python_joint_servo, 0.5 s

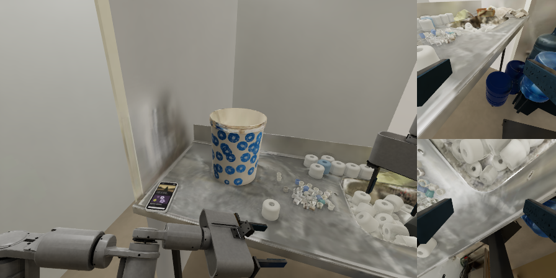R joints 7 51 28 -49 72 118 64, 499 -514 268, -1 0 -100, -83 -56 1, 94. L joints 19 88 5 -90 -32 19 -41, 405 -157 197, 20 -92 -34, -98 -22 -1, 94. Torso joints 170. Base. Camera 51 -3 666, 90 2 -43, 2 -100 0
right.servo_j([0.122, 0.896, 0.482, -0.859, 1.254, 2.057, 1.110])
right.gripper.move(0.094)
left.servo_j([0.338, 1.533, 0.089, -1.572, -0.560, 0.328, -0.713])
left.gripper.move(0.094)
torso.move(0.170)
base.move(0.000, 0.000, 0.000)

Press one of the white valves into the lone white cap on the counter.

base.move(0.026, -0.002, 0.018)
